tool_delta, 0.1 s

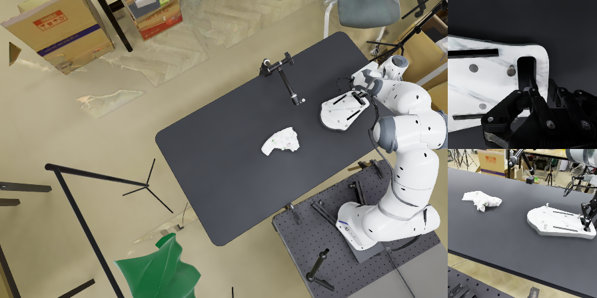R 762 1271 592, 7 100 0, 84 -5 54, 22. Camera 1300, 0 97 22, 100 0 0

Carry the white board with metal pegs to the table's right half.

R519523495504504511478
